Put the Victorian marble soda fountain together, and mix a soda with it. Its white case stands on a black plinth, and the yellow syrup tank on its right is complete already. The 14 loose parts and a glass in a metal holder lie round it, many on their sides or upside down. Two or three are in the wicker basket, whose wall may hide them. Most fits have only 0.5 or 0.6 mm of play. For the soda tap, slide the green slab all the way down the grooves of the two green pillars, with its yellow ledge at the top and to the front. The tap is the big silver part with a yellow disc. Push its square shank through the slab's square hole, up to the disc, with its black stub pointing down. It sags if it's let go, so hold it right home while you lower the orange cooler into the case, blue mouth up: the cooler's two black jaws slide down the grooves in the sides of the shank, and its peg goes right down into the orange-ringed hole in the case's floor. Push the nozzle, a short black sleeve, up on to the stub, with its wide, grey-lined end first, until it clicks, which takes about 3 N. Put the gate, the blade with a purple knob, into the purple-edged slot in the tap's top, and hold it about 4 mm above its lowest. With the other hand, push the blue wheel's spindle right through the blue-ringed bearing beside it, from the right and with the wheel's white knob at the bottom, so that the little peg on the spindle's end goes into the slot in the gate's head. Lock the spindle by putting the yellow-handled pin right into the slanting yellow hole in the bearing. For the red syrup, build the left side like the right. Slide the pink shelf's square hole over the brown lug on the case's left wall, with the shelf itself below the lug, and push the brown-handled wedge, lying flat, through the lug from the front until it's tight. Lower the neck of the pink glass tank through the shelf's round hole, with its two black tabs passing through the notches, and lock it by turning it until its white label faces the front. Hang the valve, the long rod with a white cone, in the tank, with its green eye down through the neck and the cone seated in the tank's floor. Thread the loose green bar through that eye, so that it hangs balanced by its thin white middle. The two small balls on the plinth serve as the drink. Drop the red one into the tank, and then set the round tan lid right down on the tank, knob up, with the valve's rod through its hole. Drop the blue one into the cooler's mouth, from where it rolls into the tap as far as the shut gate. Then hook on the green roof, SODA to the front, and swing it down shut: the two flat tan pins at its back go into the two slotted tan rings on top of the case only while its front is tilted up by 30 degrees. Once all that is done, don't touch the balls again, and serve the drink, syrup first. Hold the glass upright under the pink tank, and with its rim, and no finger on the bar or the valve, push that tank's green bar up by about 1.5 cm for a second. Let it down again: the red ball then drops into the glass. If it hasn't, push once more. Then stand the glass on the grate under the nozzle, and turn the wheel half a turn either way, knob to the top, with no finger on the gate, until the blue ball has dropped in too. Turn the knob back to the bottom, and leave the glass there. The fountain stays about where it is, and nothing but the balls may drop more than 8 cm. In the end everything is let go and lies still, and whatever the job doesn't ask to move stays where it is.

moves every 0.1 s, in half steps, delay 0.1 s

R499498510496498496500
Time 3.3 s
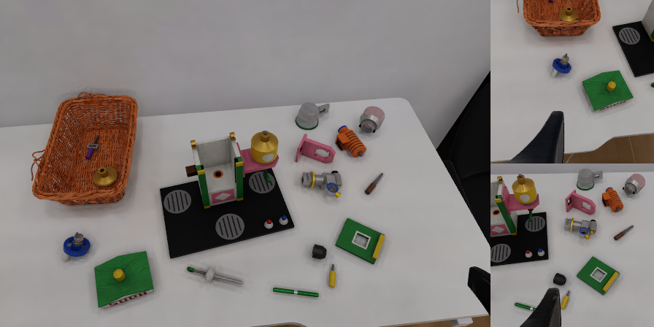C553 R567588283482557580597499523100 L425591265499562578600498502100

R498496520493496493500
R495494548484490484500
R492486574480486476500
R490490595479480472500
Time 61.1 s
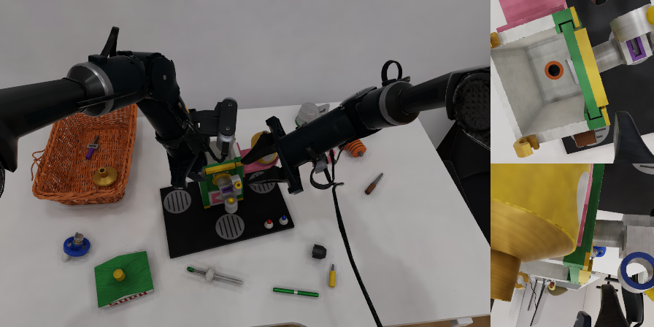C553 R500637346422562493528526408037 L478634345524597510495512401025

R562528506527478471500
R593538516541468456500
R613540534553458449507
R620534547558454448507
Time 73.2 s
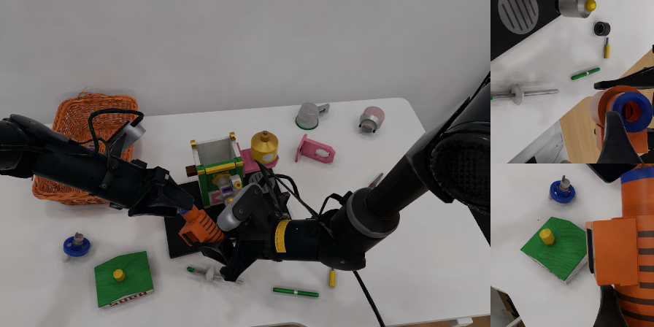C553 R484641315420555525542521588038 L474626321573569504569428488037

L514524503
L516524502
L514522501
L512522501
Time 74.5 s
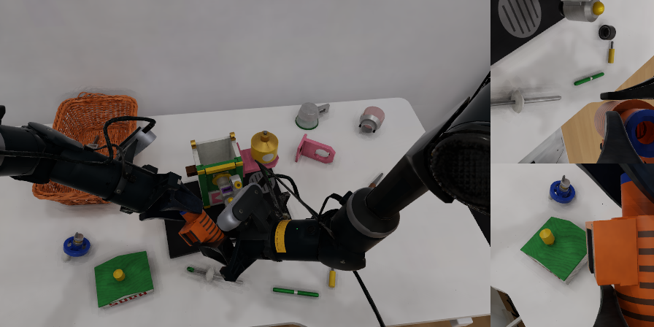C553 R484641315420555525542521588038 L477630321572569505569429489037

hold
hold
hold
L500500500498500500463
L500500502498500500463
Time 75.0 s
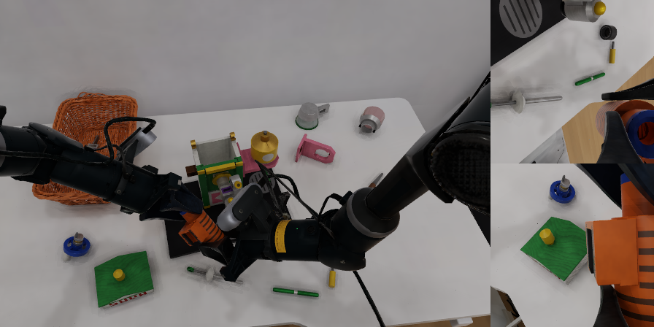C553 R484641315420555525542521588038 L477630321572570505570429489031

L500500502498500500475
L500498502500500500475
L500498502500500500475
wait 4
R500498500502500500514
R500498500502500500510
R508494501500500500508
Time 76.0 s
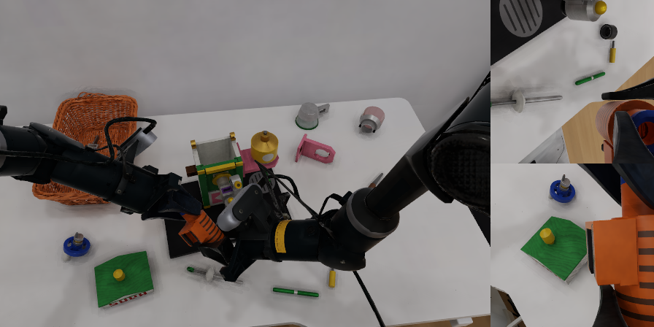C553 R484641315420555525542522588043 L477631321572570504570429489026

R516492498
R524488496
R531490491
R529492491
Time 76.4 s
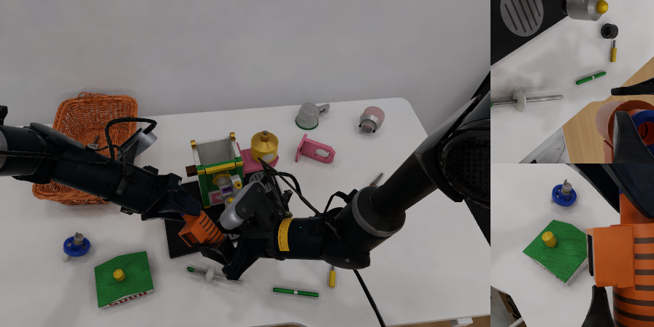C553 R485639315419554525542521589048 L477631321571570504570429489026

R527494491
R523494492
R523494492
R523494492
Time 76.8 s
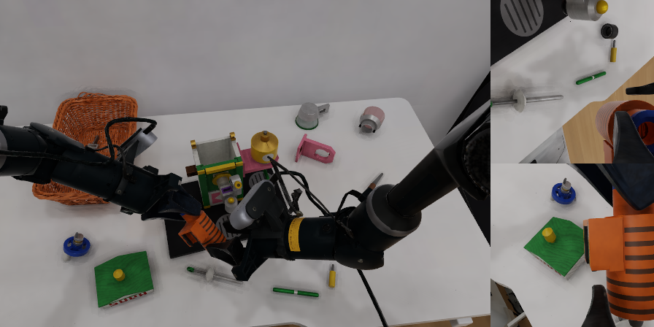C553 R488637314420554525541521589048 L477631321571570504570429489026

R521494492
R517498494
R511502493
R509504495
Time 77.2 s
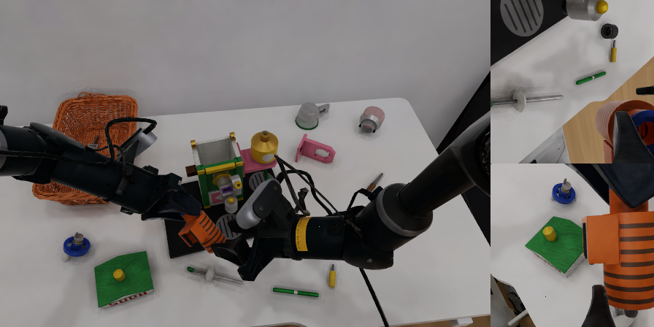C553 R490636314419554525541521589048 L477631321571570504570429489026

R509504495
R509504495
R508504497
R506502497
R504502498
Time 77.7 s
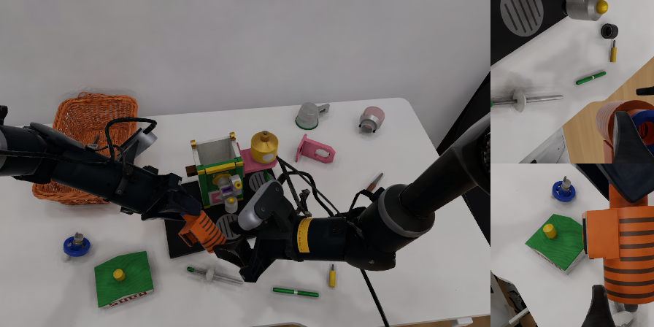C553 R491636313420554525542521588048 L477631321571570504570429489026

hold
hold
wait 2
L504500498497504506490
R500500500 L508502497493506509490
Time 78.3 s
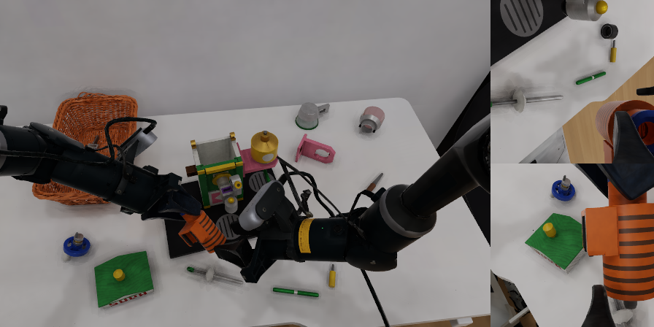C553 R491636313420554525542521588048 L477631321571570504570429489026

L512504499490512523490
L514506497486518535490
R495490508504506502500 L511500509489514547490
R490478515510510503500 L504496519492508556490
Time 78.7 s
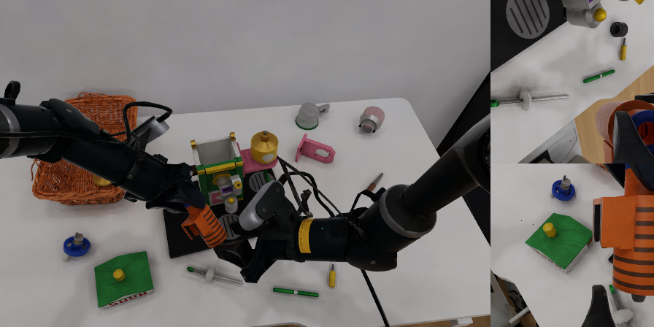C553 R491636313420554525542521588048 L479629324562578499577438487026

R489470531516526506500 L496484540502496559490
R489466545522538504500 L492474557512486560490
R504492557518550498500 L490464577522474557490
R517518566515556491500 L493458592531464553490
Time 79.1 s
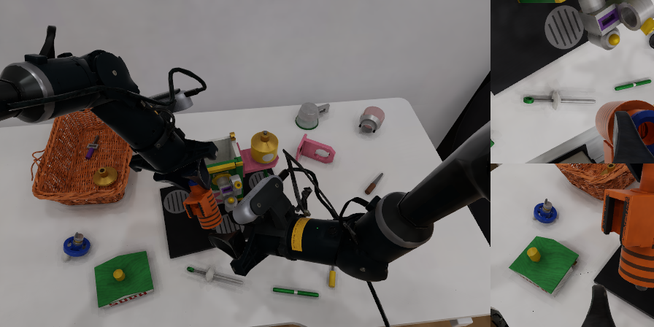C553 R490633318424551540554516583048 L480624332536593503593464487026

R527546573513560487500 L497460606539456548490
R528568577512564483500 L502464615544450545490
R520562578516564486500 L510480616548448537490
R512552578521566490500 L516494614549448533490
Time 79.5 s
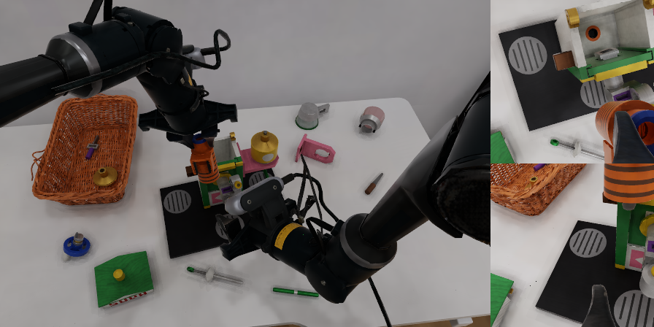C553 R494640329445552565579506561048 L481616349507596528599491506026

R506530559521552494500 L517508588540460524490
R502516540518540498500 L516514564530472517490
R502506520510522497500 L508510535519486510490
R499504510506510499500 L504504519511496507490
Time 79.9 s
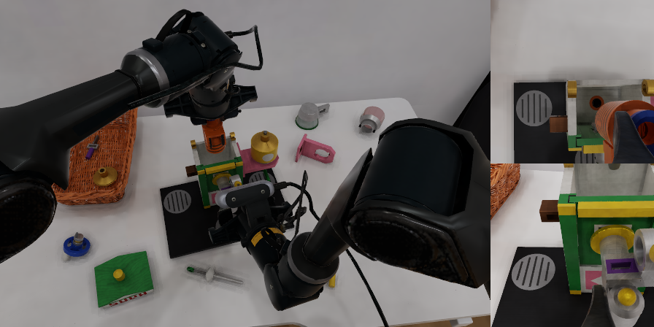C553 R495645338467546583593499537048 L484618362488588546596500527026

R498504504 L501500510506500505490
R496504500 L503498508506502505490
R496504500 L503500506506502505490
R496502500 L503502506
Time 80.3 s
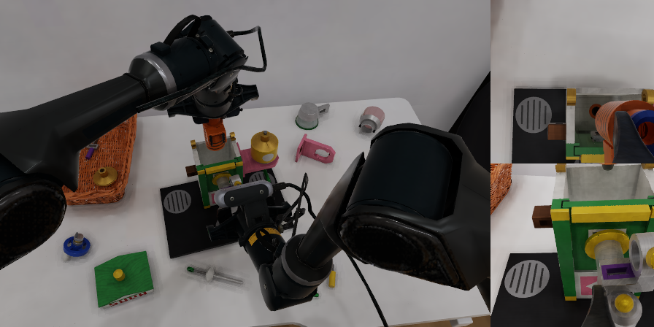C553 R495645339470545584594498535048 L484618363486587548596500529026

L504502504
L504502504
L504500502
hold
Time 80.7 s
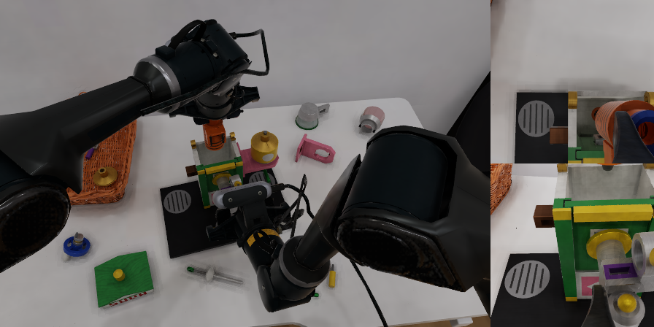C553 R495645339470544584594498535048 L484618364484586549596502528026

L502498502
hold
hold
hold
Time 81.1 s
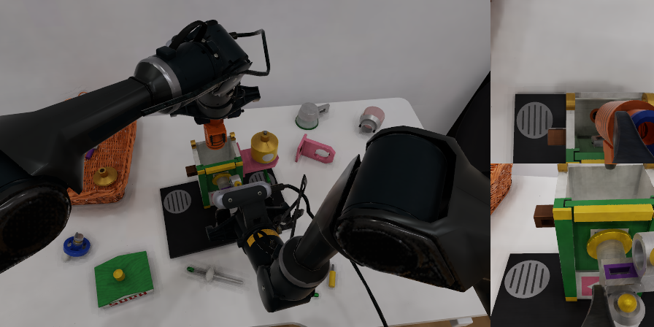C553 R494645339470544584594498535048 L484618364484586549596502528026

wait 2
R499504506
R499506512500502498500
R496510522
R493514527
R495518528500502498500
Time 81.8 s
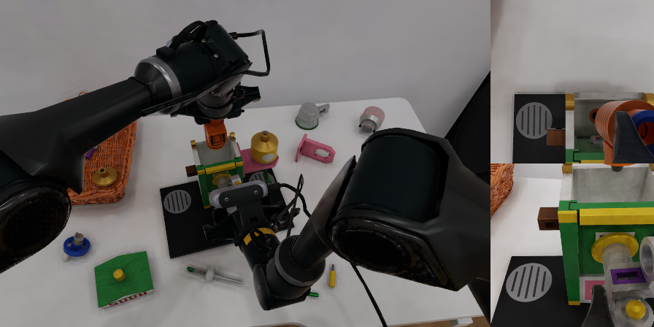C553 R493646340470543585594497534048 L484618364484586549596502527026

R498516518
R499514512
R497512512
R494512516
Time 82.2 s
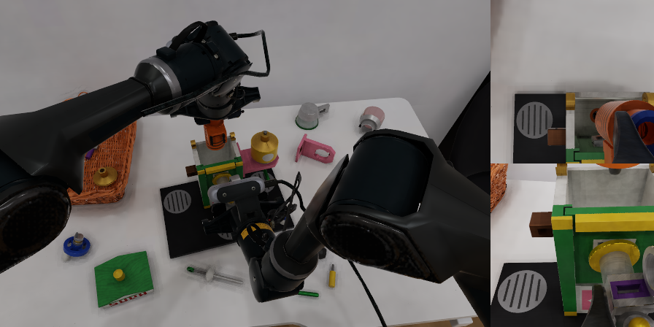C553 R493648343472543586594496533048 L484618364484586549596502527026

R494514516
R497512512
R497512508
R497510508
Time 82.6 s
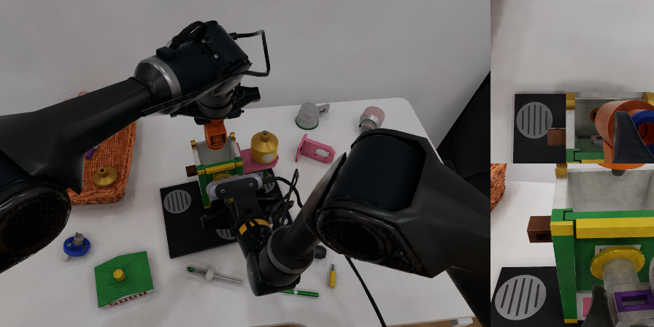C553 R492648346472542586594496533048 L484618364484586549596502527026

R497510506
R500508504
R500508500
R500506500
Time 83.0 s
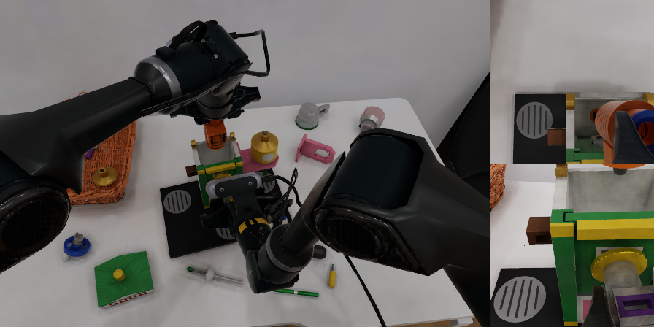C553 R492649346472542586594496533048 L484618364484586549596502527026

R500506500
R500506500
R500506500
hold
hold
